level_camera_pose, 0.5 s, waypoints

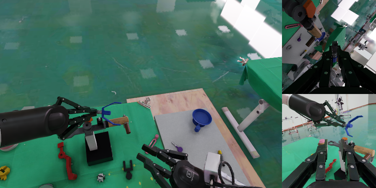R 41 442 181, -88 -6 48, 46 18 87, 25. L -117 451 307, 65 49 57, -1 -75 66, 10. Camera 763, 6 75 65, 100 -7 0
R510610295412494548546518587025 L471613327565549557499425566010

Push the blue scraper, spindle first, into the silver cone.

R510610294413495549542543579024 L479609314573553544521422559000
